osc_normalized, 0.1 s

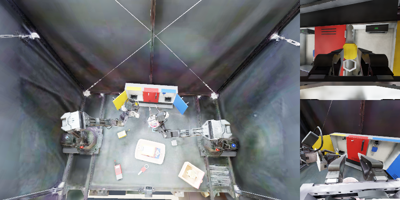R 212 -16 224, 91 41 -9, 41 -91 0, 40. L 265 112 147, 83 -44 -34, 45 89 -5, 27. Camera -177 9 1139, 44 0 -90, 2 -100 1

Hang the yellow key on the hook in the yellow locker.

[0.000, 0.000, 0.000, 0.000, 0.000, 0.000, -0.19, 0.062, -0.007, 0.043, 0.000, -0.050, 0.036, 1.00]
